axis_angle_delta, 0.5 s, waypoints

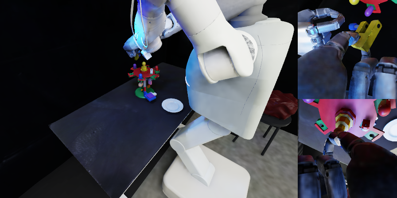R 515 -16 281, 35 25 -90, -21 -92 -33, 0, tips -39 -91 193, -39 -95 193, -26 -75 100, -5 -78 93, 13 -85 83. L 495 84 338, 33 -51 -79, 86 51 3, 12, tips -40 85 192, -40 105 193, -25 77 99, -4 79 94, 15 84 84. Camera -80 660 622, 51 -60 -62, -77 -64 0

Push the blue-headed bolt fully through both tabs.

right position: 3.9 -3.6 -3.1; rotation: 0.20 0.55 -0.81 43.7; thumb: 0.0 0.1 0.1; index: 0.0 0.0 0.0; middle: 0.0 0.0 0.0; little: 0.0 0.0 0.0
left position: 0.0 0.0 0.0; rotation: 0.11 -0.98 0.16 0.1; gripper: 0.0; thumb: 0.0 0.0 0.0; index: 0.0 0.0 0.0; little: 0.0 0.0 0.0
